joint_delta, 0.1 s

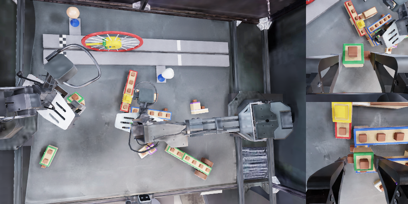R joints 5 36 -23 -10 79 106, -15 49 76, 16 -3 -99, -16 -99 0, 42. L joints 9 -48 44 1 58 -43, 37 234 248, 10 -57 -81, -63 -67 39, 42. Camera -4 197 870, 7 -27 -96, -2 -96 27

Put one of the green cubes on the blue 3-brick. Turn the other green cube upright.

R502501501499499501458 L500500500500500500458
